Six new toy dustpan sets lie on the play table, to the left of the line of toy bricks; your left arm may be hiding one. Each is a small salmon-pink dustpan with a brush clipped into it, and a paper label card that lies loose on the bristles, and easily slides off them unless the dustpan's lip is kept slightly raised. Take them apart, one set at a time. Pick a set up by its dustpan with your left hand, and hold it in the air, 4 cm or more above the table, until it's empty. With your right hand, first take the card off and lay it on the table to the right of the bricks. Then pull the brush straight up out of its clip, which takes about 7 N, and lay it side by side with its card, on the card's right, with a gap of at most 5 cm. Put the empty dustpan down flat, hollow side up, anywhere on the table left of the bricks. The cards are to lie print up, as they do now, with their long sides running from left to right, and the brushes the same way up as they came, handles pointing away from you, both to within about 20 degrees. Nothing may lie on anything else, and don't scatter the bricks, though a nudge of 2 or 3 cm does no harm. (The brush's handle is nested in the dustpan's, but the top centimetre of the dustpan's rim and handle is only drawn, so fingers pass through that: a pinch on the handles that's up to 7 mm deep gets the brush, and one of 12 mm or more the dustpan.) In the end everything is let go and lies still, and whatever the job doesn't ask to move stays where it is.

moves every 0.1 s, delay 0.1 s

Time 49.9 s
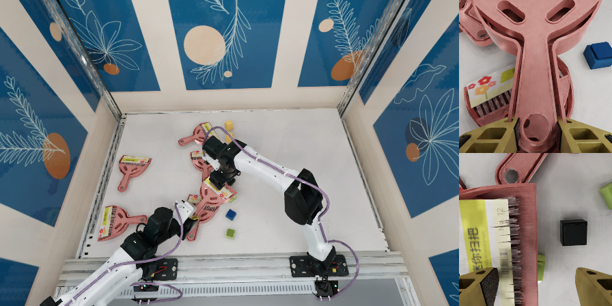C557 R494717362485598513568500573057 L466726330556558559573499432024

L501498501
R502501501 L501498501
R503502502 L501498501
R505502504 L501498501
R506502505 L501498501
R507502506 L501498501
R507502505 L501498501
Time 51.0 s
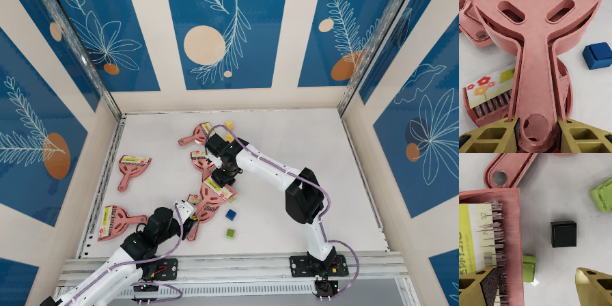C557 R495717364486598514569499573057 L466726330557558558573499431024

R502502499 L500498501
R502502499
R502502499
R501502498
R501502498
R501502498
R501501498
R501501498
R500501498
R499501497
R498500497
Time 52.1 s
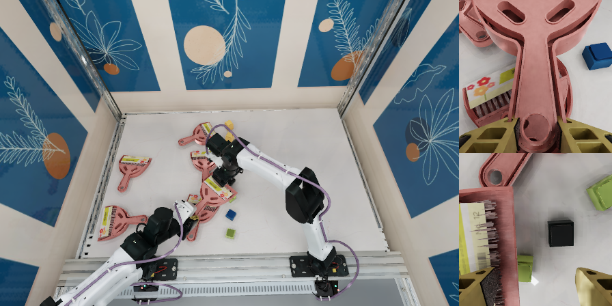C557 R496718365486598514569499572057 L466726330557558558573499431024

R499500497
R502497501
R505493505
R506493506497500504491
R507494507493500507491
R505495505489500510488
R503497502487500512492 L499503499
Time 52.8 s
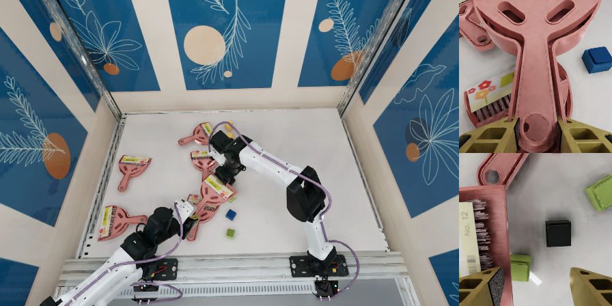C557 R498718366482598510569505572047 L467725330557557559573499431024

R501499500486499514488 L499503499
R498501497484499516492 L498505498
R496503495483498516488 L497508496497500503490
R495506494482498516492 L497508496497500503490
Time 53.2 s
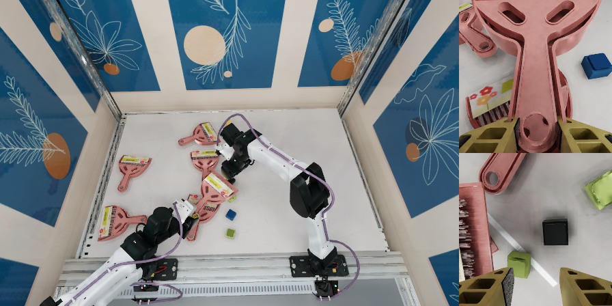C557 R501717368471596500569521570032 L467723331558555560573499431024

R493511492485498513493 L497508496497500503490
R491517489486498510500 L497508497497500502490
R490521488489498506500 L497507497497500502490
R488521490492498505500 L498506497498500502490
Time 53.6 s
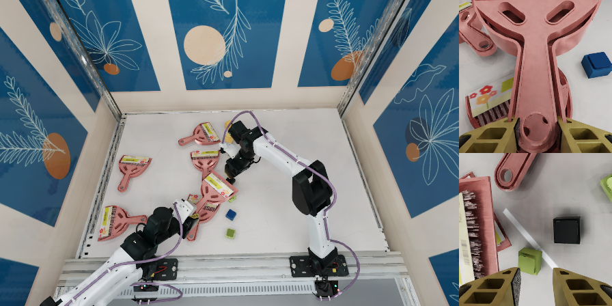C557 R501718367461591489565536567023 L467724331558555560573499431024

R489516496496499504500 L498505497
R489512500498499504500 L499503498
R489508503499499504500 L499502499
R490507503498500504500
